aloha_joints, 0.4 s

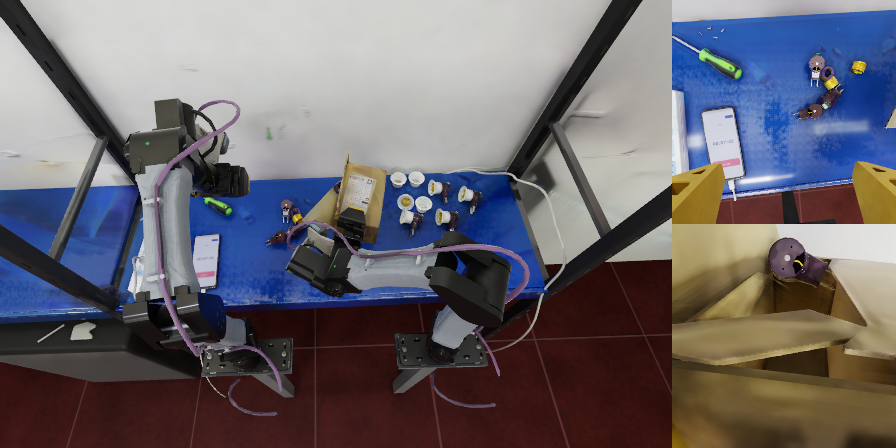R joints 66 91 49 -28 78 -20, 264 -37 159, 92 -33 -20, 18 -8 98, 84. L joints 8 81 98 -84 8 9, 290 245 288, 41 -9 -91, -7 -100 7, 71. Camera -169 11 890, 51 0 -86, -3 -100 -2
[0.134, 1.411, 1.710, -1.459, 0.145, 0.161, 0.76, 1.154, 1.585, 0.856, -0.483, 1.357, -0.349, 0.90]

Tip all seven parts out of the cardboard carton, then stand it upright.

[-0.124, 1.671, 1.695, -1.465, 0.350, -0.054, 0.28, 1.106, 1.584, 0.826, -0.535, 1.186, -0.310, 0.84]
